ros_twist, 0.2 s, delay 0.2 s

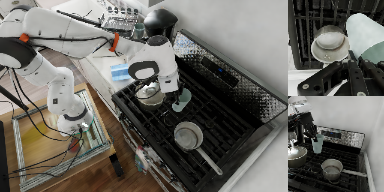R 466 -314 289, 23 -28 -93, 94 31 14, 5. Camera 132 -601 976, 26 48 -84, 88 -47 0

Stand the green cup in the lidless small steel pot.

twist: {linear: {x: -0.016, y: -0.101, z: -0.005}, angular: {x: 0.00, y: 0.02, z: -0.11}}
gripper: {position: 0.000}
